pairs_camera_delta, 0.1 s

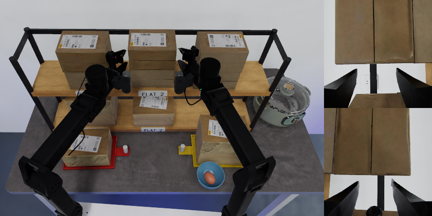R 71 -191 948, -45 -67 59, 2 -67 -74, 50. L -139 -183 944, 37 -73 57, -3 61 79, 58. Camera 1084, 2 -61 -79

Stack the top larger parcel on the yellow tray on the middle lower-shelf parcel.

R: position x=+15 y=+23 z=-7 rotation rx=+0.1 ry=-0.2 rz=-1.6 grip=-1 | L: position x=-2 y=+22 z=-5 rotation rx=+0.5 ry=+0.1 rz=-0.1 grip=+1
